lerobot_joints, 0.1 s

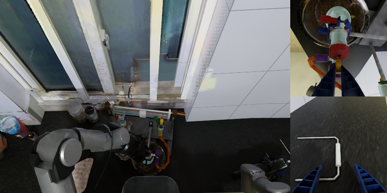R joints -30 -80 82 -83 -7 60 55, 269 -709 36, 28 -82 -50, -94 -34 4, 61. L joints 42 177 41 -118 -158 11 5, 319 -24 197, 5 -49 -87, 100 8 1, 9. Camera 45 -24 1316, 45 1 -89, -1 -100 -2
{"right_j1.pos": -29.9, "right_j2.pos": -80.0, "right_j3.pos": 81.8, "right_j4.pos": -82.7, "right_j5.pos": -7.0, "right_j6.pos": 60.0, "right_j7.pos": 54.8, "right_grip.pos": 60, "left_j1.pos": 41.8, "left_j2.pos": 177.4, "left_j3.pos": 40.8, "left_j4.pos": -118.2, "left_j5.pos": -158.3, "left_j6.pos": 11.4, "left_j7.pos": 5.3, "left_grip.pos": 9}

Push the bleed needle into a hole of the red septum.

{"right_j1.pos": -29.9, "right_j2.pos": -80.0, "right_j3.pos": 81.8, "right_j4.pos": -82.7, "right_j5.pos": -7.0, "right_j6.pos": 60.0, "right_j7.pos": 54.8, "right_grip.pos": 60, "left_j1.pos": 42.8, "left_j2.pos": 177.5, "left_j3.pos": 41.0, "left_j4.pos": -117.9, "left_j5.pos": -158.5, "left_j6.pos": 10.9, "left_j7.pos": 5.7, "left_grip.pos": 0}
